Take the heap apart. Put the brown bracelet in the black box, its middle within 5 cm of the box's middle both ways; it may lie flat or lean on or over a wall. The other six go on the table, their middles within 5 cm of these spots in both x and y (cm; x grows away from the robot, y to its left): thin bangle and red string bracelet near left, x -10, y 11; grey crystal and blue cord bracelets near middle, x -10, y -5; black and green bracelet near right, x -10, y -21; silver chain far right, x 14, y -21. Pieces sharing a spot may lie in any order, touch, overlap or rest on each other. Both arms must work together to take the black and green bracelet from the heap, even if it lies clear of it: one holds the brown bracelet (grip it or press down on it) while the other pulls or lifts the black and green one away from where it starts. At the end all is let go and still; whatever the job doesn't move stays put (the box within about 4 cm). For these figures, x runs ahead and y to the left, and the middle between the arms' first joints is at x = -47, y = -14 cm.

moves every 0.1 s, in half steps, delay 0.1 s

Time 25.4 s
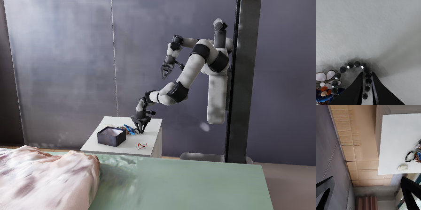C521 R511650763469595502484497401090e594616809 L478715700499600500578501438010e524629630

L504502497500498500495
L504502497500500500495
L502502500500500500495
L502502502500500500495
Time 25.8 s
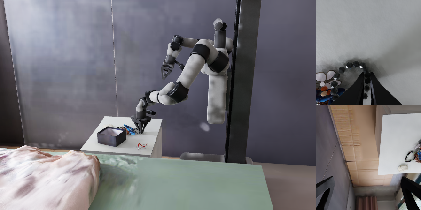C521 R511650763469595502484497401090e594616809 L478715700499600500579501438008e524629630

L502502500500500500507
hold
hold
hold
hold
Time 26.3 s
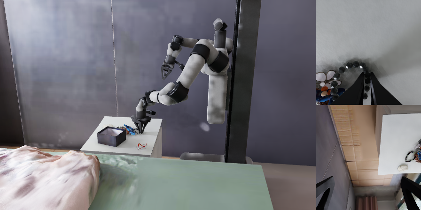C521 R511650763469595502484497401090e594616809 L478715700499600500578501438008e524629630

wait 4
L502490502
L502480502
L502466500
L495458493
L493468493
